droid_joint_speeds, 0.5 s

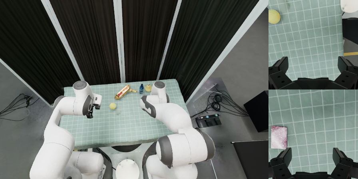R joints 2 -9 5 -147 2 137 50, 430 -199 191, -2 0 -100, -100 -2 2, 70. L joints 0 -40 -1 -154 1 113 45, 330 248 317, 0 2 -100, -100 2 0, 85. Camera -82 -40 1265, 54 0 -84, 3 -100 2

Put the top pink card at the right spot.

[0.02, 0.42, 0.03, 0.21, -0.08, 0.22, 0.08, 0.18, 0.00, 0.00, 0.00, 0.00, 0.00, 0.00, 0.00, 0.00]
